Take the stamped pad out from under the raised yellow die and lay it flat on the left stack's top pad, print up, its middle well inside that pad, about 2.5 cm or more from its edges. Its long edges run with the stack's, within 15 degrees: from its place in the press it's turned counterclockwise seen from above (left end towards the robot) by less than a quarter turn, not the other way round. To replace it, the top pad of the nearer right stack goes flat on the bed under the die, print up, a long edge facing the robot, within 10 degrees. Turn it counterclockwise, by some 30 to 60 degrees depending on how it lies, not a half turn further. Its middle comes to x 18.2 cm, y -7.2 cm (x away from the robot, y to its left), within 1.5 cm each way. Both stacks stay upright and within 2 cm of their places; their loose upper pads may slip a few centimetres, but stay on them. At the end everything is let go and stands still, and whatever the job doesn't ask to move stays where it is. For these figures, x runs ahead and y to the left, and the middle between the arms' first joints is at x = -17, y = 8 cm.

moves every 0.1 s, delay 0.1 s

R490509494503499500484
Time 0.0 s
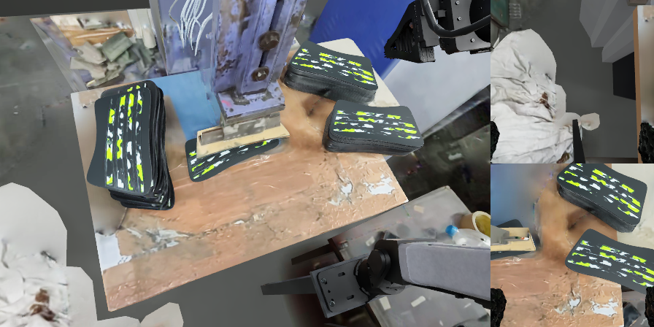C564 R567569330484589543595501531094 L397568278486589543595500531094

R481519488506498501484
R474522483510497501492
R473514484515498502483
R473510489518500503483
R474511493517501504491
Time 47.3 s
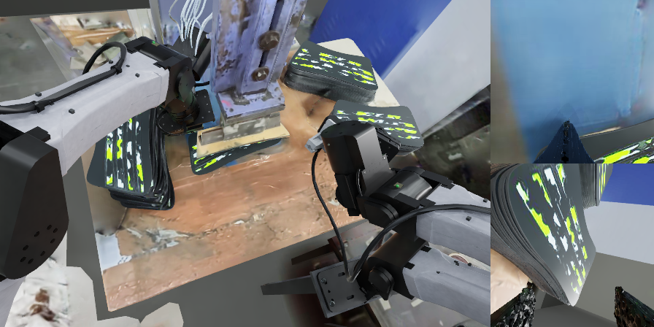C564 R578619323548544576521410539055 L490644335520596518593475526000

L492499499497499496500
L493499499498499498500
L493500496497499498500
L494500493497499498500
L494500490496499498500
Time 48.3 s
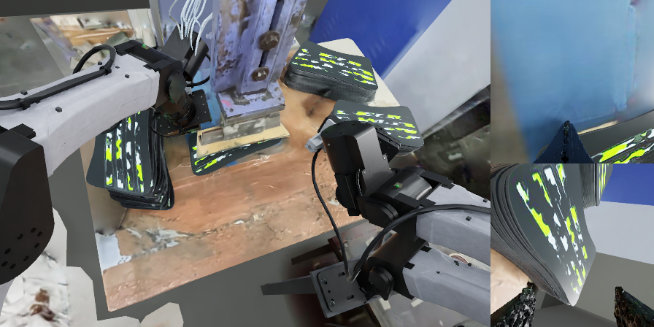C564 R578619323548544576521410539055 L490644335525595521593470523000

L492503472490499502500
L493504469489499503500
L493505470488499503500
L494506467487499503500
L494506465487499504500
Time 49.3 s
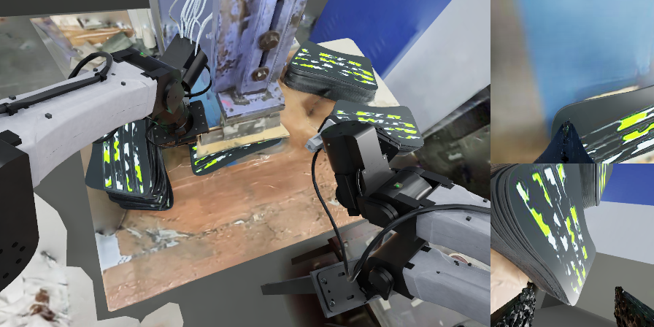C564 R578619323548544576521410539055 L489644327523596514594474524000

L497502488494497502500
L496502491495497502500
L497502491496497501500
L496502492496497501500
L497502492496497501500
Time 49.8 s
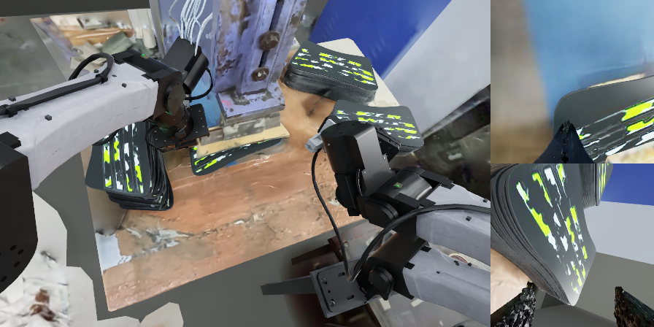C564 R578619323548544576521410539055 L489644325523597513594475524000

L497502493496498501500
L497502493497498501500
L497502495498499501500
L497501497
L497501500
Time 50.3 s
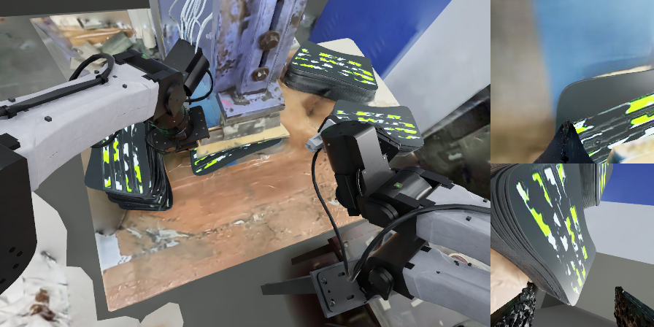C564 R578619323548544576521410539055 L489644323522597511593476527000

L497501501
L497501501
L497501502
L497501502
L497501502
L498501502
L498501501
L498501501
L498501501
hold
L499498503500500502500
L499496505
L499495511501500503500
L500494520503499502500
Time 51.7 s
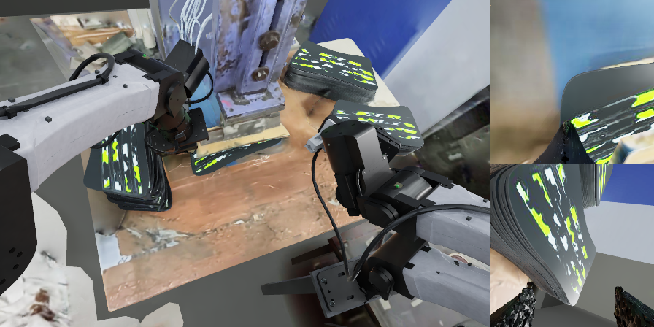C564 R578619323548544576521410539055 L488644320520598506594479527000

L502494531508498500500
L504493539511498499500
L504492545513497498500
L504492551515497498500
L504492554517496497500
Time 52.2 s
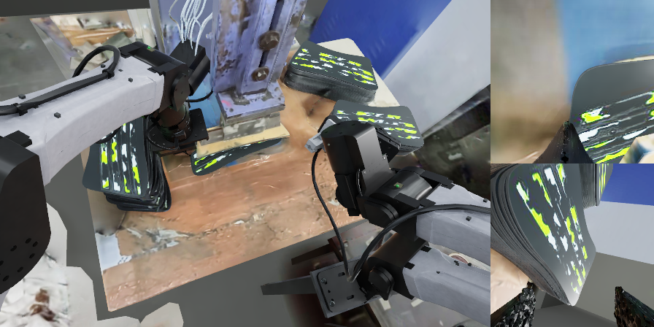C564 R578619323548544576521410539055 L488644322517598502594483528000

L505492556518496497500
L506494551517497497500
L507496547517498497500
L506498542516498497500
L506499542516498497500
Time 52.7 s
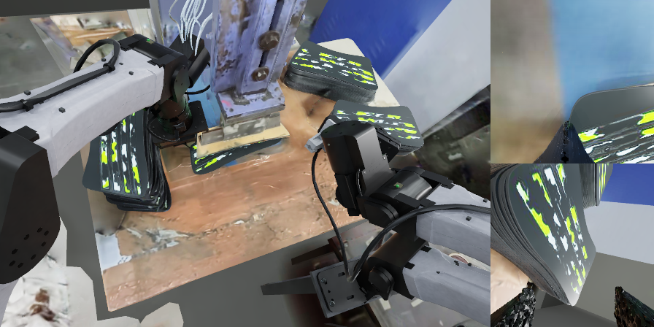C564 R578619323548544576521410539055 L487644325517599504594483529000

L506499541515498497500
L506499540515498497500
L506499538515498497500
L507499536515498497500
L507499534515498497500
L507499532515498497500
L508499530515498497500
L508500528515498497500
L508500525514498498500
L508499524513498498500
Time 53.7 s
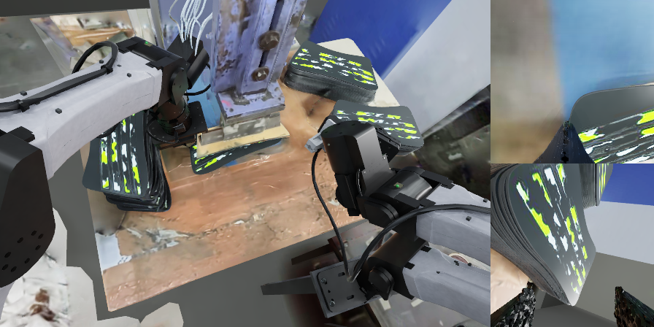C564 R578619323548544576521410539055 L487644325518598506594481529000

L507499522512498499500
L507500519511498499500
L507500517510498499500
L507500514510498499500
L507500511509498500500
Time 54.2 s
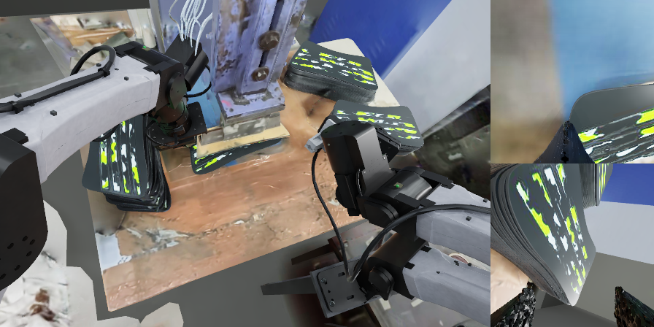C564 R578619323548544576521410539055 L487644325518598509594480529000

L507500508507499500500
L507500509506499500500
L507500509506499500500
L507500509506499500500
L507500509505499500500
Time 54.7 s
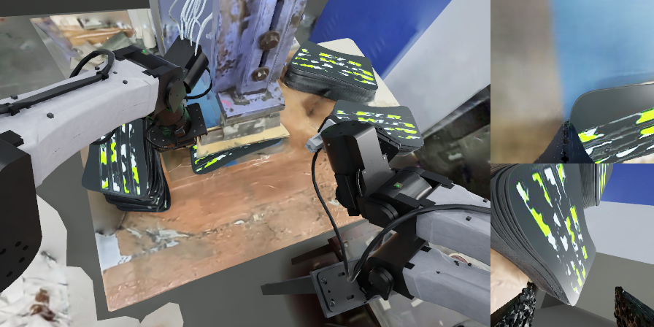C564 R578619323548544576521410539055 L487644325518598512593479529000

L507500509505499500500
L507500509505500500500
L507500509505500500500
L507500509505500499500
L506500509505500499500
L506500509505500499500
L507500508505500499500
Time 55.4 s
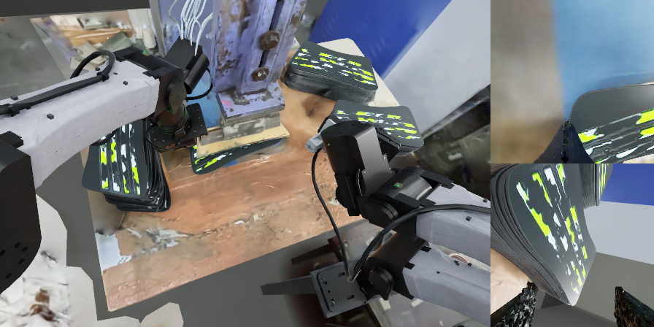C564 R578619323548544576521410539055 L487644325518598512593480530000

L507500509505500499500
L507500509505500499500
R493496495498503508494 L504498504502500500500
R485492489496505515494 L501496500500500500500
R478489485495506521490 L501492500
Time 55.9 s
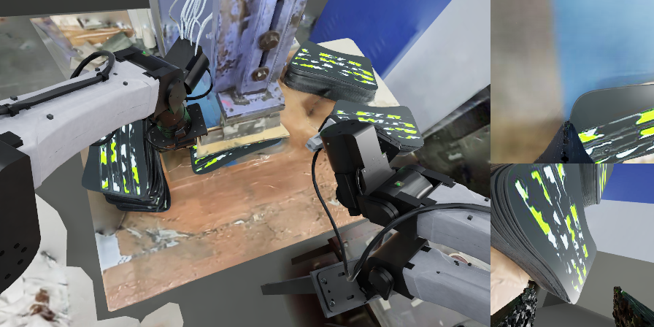C564 R576617323547547575526412539050 L487644325517598512593480530000

R478494480492507524493 L501487499
R481501475489509524490 L501479499499501501500
R482503473488510524493 L501470498499502503500
R481503473488510524490 L501462501501502503500
R480503473488510524493 L503456512505502502500
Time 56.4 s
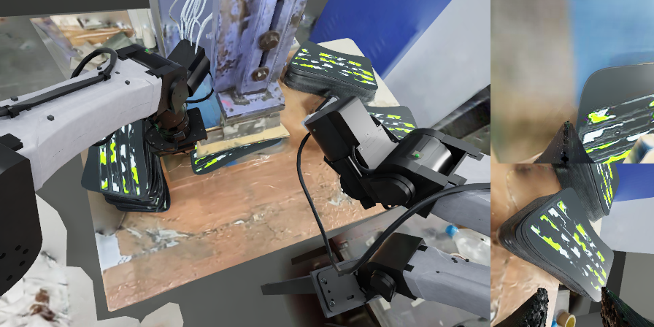C564 R565611318536563569555426540034 L486642319513599503594487530000

R480505474488509522490 L504447517511503499500
R480506476489508521493 L505439518516504498500
R483506479490507518500 L505440517517505497500
R477507478491507517494 L506428518520506496500
R469506477491506518494 L507421518522507494500
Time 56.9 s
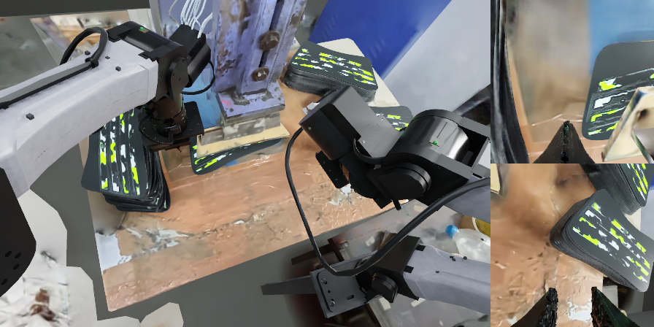C564 R557610312523576560575447539022 L483633318509600503595491529000

R468507478492506516500 L508424518522507494500
R469508480492507517494 L502432508523509495500
R469510480492508517494 L494441498523510497500
R468510480492507517500 L488449492522511498500
R466510481493507517495 L490452495524512497500
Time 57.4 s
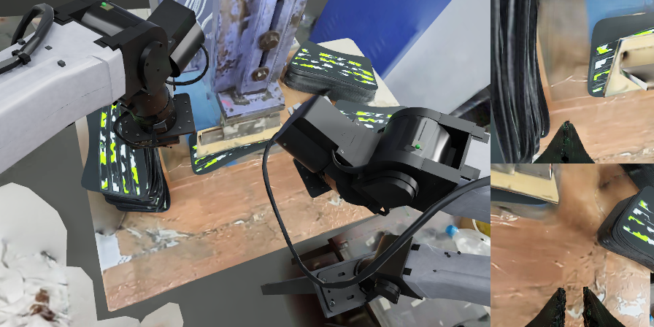C564 R544613306510584554586465538014 L479618308508599510598491520000

R465510482493507517495 L491456498526513496500
R463509483493507518500 L491459496526513496500
R470506488495506515500 L498462507524510495500
R468505489496506516500 L499461509525511495500
R465506488496506517500 L497463506525511496500
